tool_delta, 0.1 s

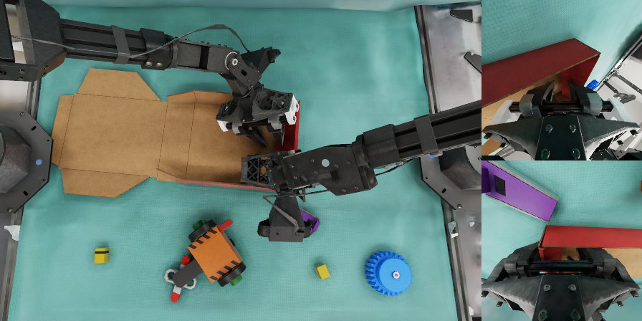R 88 665 123, -2 99 16, -100 -3 3, 66. L 78 647 186, 45 79 -41, 85 -52 -6, 30. Camera 680, 2 98 21, 100 -2 0

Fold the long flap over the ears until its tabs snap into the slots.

R500489492502500500487 L500500499500500500499
